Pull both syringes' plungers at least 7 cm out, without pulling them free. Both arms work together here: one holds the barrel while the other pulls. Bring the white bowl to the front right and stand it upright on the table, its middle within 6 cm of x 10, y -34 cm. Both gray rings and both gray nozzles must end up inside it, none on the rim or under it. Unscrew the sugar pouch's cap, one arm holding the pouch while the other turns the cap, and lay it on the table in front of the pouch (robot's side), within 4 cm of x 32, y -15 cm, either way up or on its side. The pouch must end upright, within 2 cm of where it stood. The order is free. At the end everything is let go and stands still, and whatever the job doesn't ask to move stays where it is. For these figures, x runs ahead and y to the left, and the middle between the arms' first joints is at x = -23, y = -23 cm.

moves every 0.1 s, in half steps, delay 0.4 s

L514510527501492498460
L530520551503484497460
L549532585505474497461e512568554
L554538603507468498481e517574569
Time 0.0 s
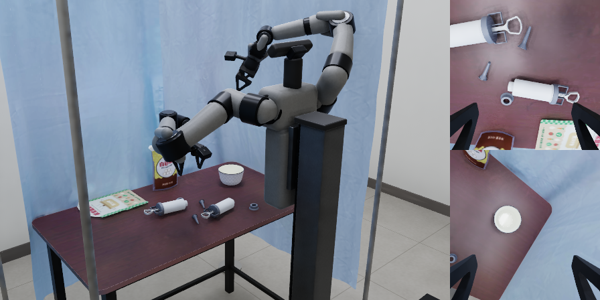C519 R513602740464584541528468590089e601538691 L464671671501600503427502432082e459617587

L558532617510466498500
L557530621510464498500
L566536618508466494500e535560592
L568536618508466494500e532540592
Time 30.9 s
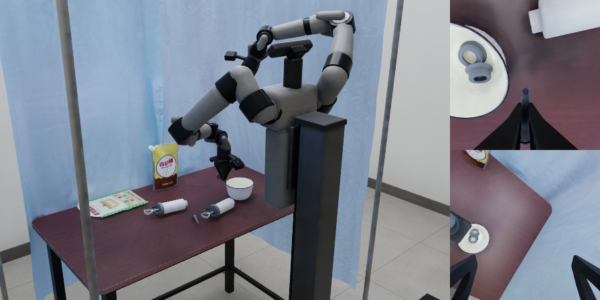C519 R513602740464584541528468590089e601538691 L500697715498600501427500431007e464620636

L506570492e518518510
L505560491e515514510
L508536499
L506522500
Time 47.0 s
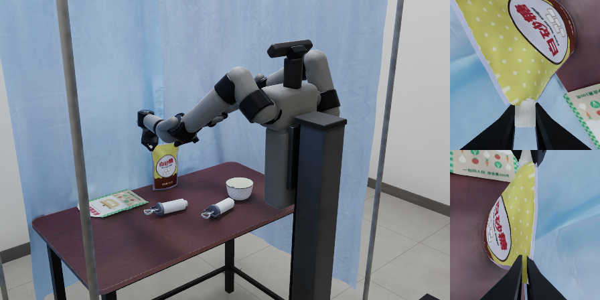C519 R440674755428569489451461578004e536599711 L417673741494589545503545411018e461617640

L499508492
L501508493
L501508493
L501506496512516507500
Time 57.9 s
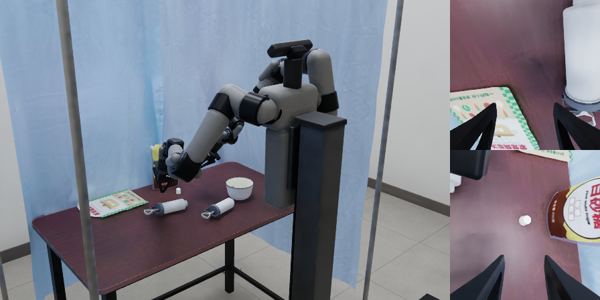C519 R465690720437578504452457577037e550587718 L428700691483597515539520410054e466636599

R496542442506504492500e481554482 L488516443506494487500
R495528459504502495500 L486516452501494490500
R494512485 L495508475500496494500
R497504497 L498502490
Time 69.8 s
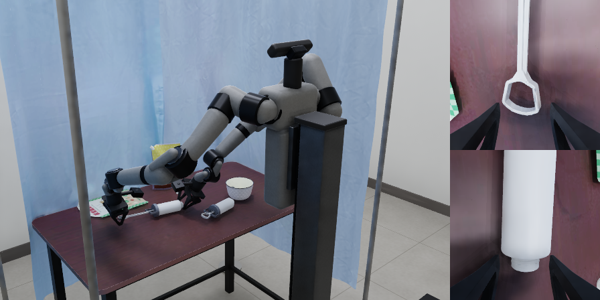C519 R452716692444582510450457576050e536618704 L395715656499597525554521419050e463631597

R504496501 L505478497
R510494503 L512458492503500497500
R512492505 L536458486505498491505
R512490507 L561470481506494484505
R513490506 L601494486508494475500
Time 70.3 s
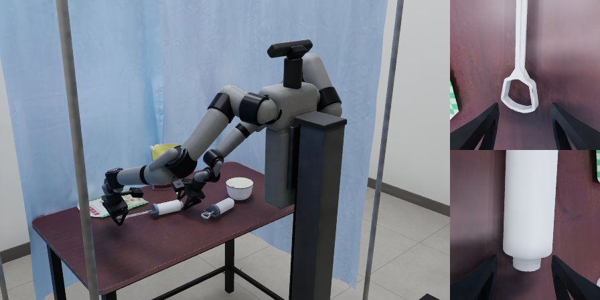C519 R452716692444582510450457576051e537617705 L396713656500597525554521419050e463630594

R513490503 L619506485510492469500
R519482503e522496521 L625512488510492469500
R524472502e527492528 L617512488510492472500
R547466503500496487514 L611510492510492472500
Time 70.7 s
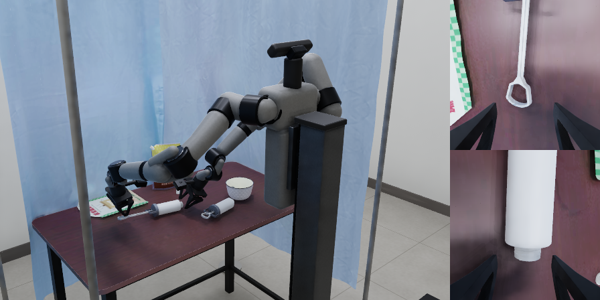C519 R454714692444582509450458576051e539616708 L410704656511593534561521423054e465625581

R573466504501492474514 L607512491509492474500
R595470504501486462508 L604514491508494475500
R614480504500484453500 L604516491509494474500
R614482504499484452500e519438518 L614516491510490469500e583564454
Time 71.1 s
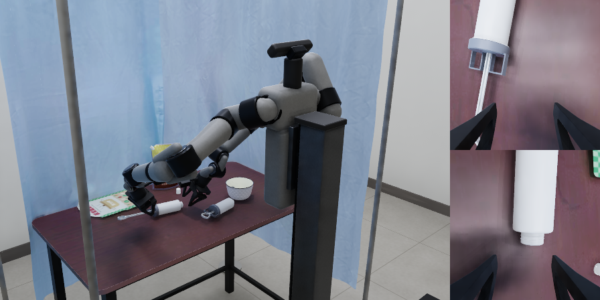C519 R460709691447584508448460575057e542612712 L430704656525587543568516428054e469622572

R607480504499484455500e512442510 L624510495513488466500e598568455
R590484502498486462500 L609502500516490472500
R573486504500488469500 L584500500511492478500
R550490503501492477500 L558498499509494484500
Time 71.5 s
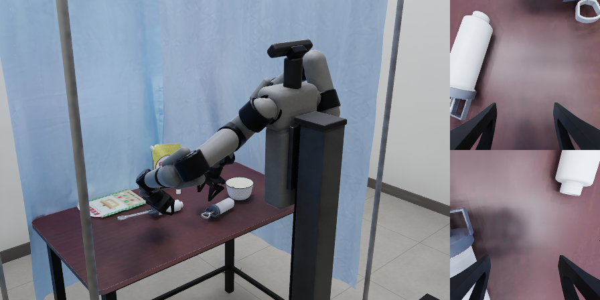C519 R481705690474596503431479569063e545600716 L449705655537578551573509433054e477625565

R538494498500496484500 L540496502506496490500e557534491
R521498500499498492500 L518498500504496495500e545530496
R511500496 L506496505
R506500500 L500498503
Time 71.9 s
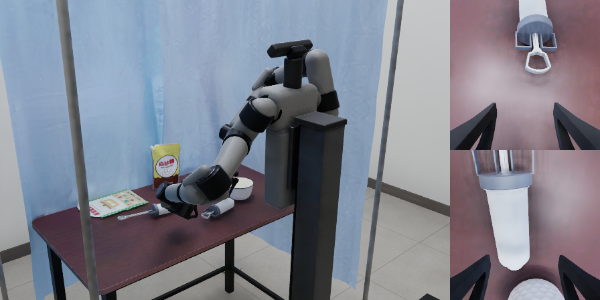C519 R496702691495600501422496563063e546592717 L468706655546567558578501437054e491633559

R504500501
R504500501
R506500500
hold
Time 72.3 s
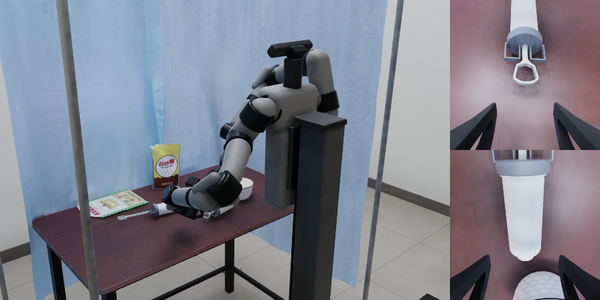C519 R498702690498600501421498562063e546590717 L471706655547565560579500438054e496636558

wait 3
R498528499500498500500 L515518520
R497556500500494500500 L530538539500496500500
R496570499 L532542540
R493562486 L520534535
R490542487 L505520525e490514518
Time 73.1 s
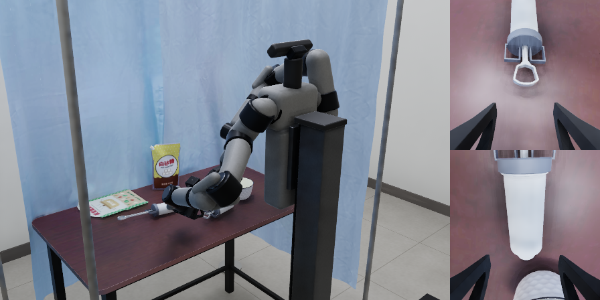C519 R499703691499600501422499562063e546592717 L471707657546565561579501439054e495637559

R495528491 L497516513
R491512492499498502460 L495510503499496502460
R490504494500498503460 L496506499500496500460
R491500495500498503460 L498506496498498499461
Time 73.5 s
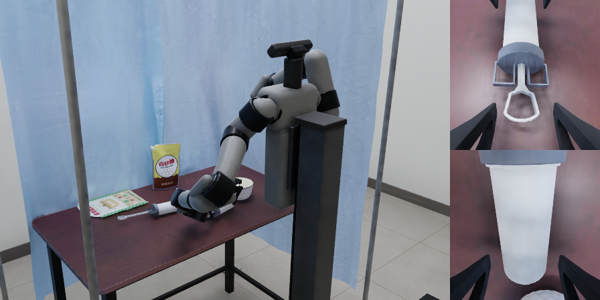C519 R500715692501600501421500561063e544599715 L479713665547564561579501439054e492639562

R493500496500498503460 L497504497500498500469
R493500496500498503460 L497504497500498500469
R491502498500498503460 L497504497498498499469
R494500495 L497504497
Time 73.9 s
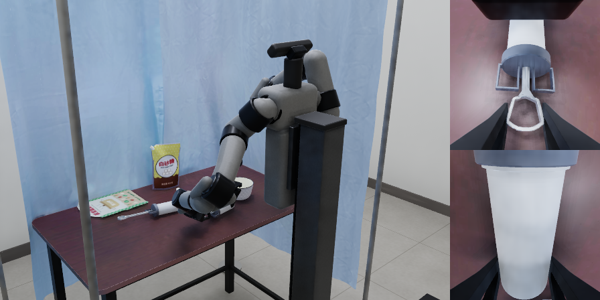C519 R499716692501600501421500561043e544601715 L479714665546564561580501439032e492640563

R494500495 L498506496
R495500493 L498504496
R497500495 L495504496
R497500495 L497504497
R498500496 L498504496
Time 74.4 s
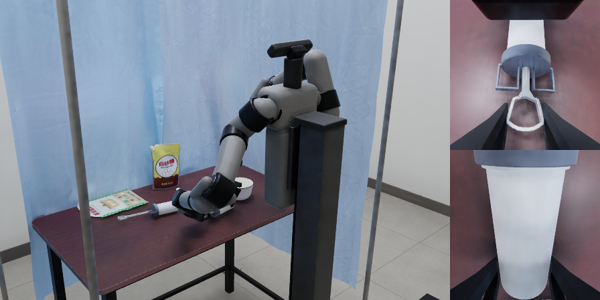C519 R499716692501600501421500561043e544601715 L479714665546564562580501440032e493640563

R498502496 L498504496
L498504496
R498500496 L482502477
R500500494 L468500457
L458500444
R504502501 L461502441
R506502502 L461500441
R504500501 L461500441
R504500501 L470500454
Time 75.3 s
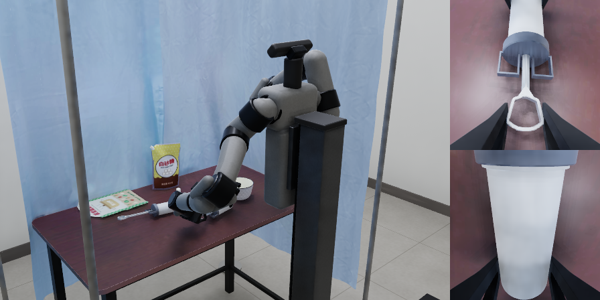C519 R498716691499600501420499560043e544601715 L473714659545564562580502440032e493639561

R506500502 L479500466e524514499
R504500501 L491502482e522516502
R505502504 L495502493
R503500505 L497502497
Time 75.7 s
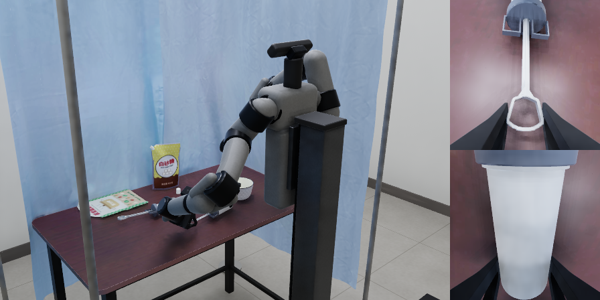C519 R498716691499600501420499560043e544601715 L465713648545564562580501440032e495637559

R503500505 L497502497
R502500504 L497502497
R502500504 L497502497
R502500504 L497502497
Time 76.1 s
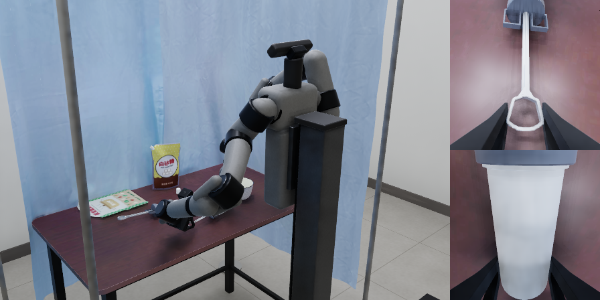C519 R498716690499600500420499560043e543601715 L465713646546564562580501440032e498639559

L497502497
R502500504 L497502497
R502500504501500498523 L497502497499500502520
R502500504501500498523 L497502497499500502520
R502500504503500500520 L497502497499500502517
R496498502 L503494505
R494498500 L503494505
R494498500 L503496503
L503498503
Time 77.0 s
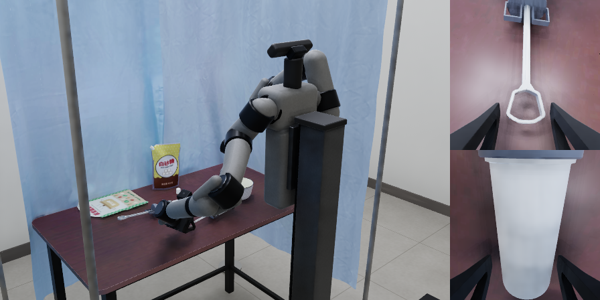C519 R499717691500600501420500560063e544601715 L464714645545565561581500441050e498639559

R497472500 L498484496
R497444500 L492472485
R502422507 L488460477
R513418524 L492460472e548520499
R536436541 L492462475e553532505
R544452547 L490468481
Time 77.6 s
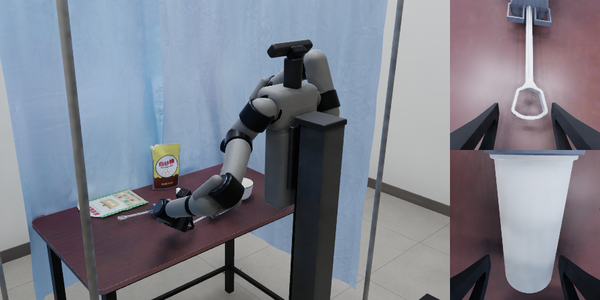C519 R499710689500600500419500559063e545595716 L460710644544566561580502440050e501639558

R539472538 L489474488
R532486524 L496482492e519516508
R515494507 L503492497e518518510
R507498498
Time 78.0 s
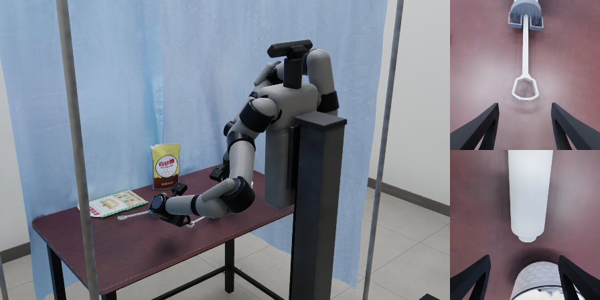C519 R503698696499600502420498560063e550585718 L459703639544565561580501441050e506641558

R501500496
R502500494
R502500494
R501500496
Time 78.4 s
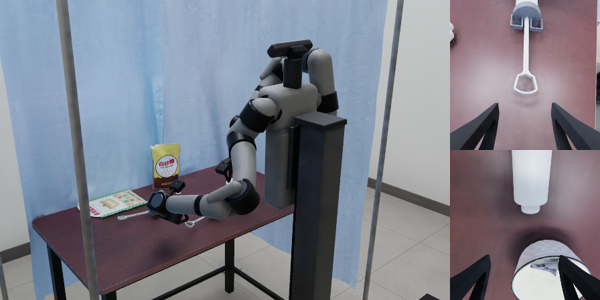C519 R507696699500600502421498561063e554581719 L458701638545565562581501441050e509643559

R503502497
R503502500
hold
hold
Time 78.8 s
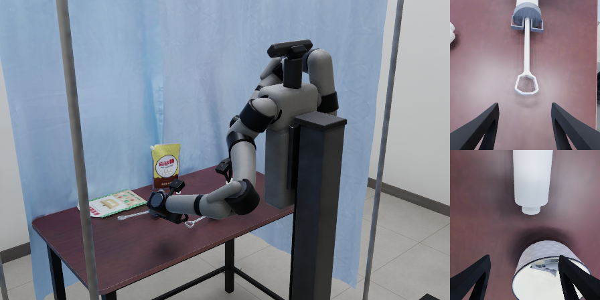C519 R507696699500600502420499560063e554581719 L458701638545565562581501441050e509643559

hold
hold
hold
hold
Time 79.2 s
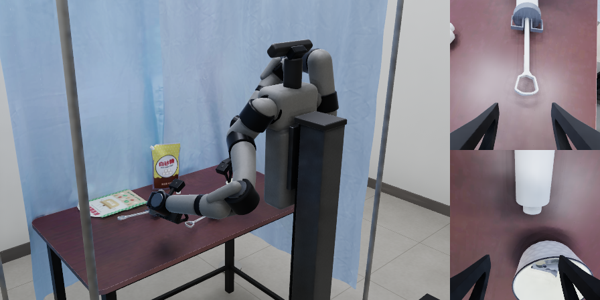C519 R508696699500600502420499560063e554581719 L458701638545565562580501441050e509643559

hold
hold
hold
hold
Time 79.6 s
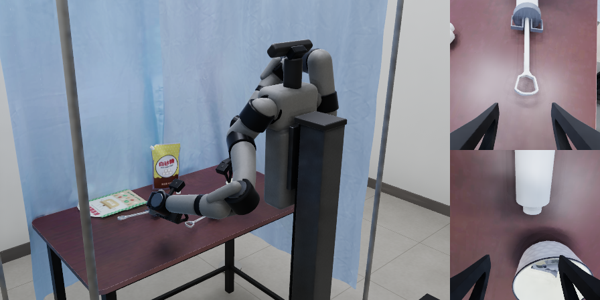C519 R508696699500600501420499560063e554581719 L458701638545565562580501441050e509643559

hold
hold
hold
hold
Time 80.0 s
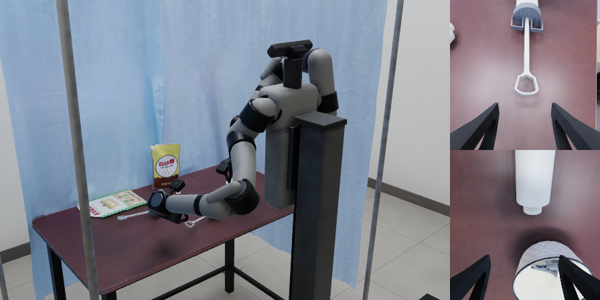C519 R508696699500600501420499560063e554581719 L458701638545565562580501441050e509643559

done
